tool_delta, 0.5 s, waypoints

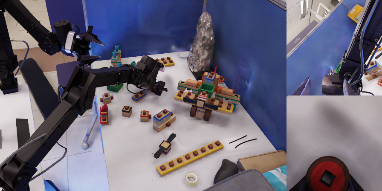R 56 724 952, 39 71 59, 84 -1 -55, 51. L -153 485 864, 83 -15 -53, -23 77 -59, 45. Camera 740, 0 63 78, 100 0 0

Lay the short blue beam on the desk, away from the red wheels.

R499500501500500500515 L500500500500500500501
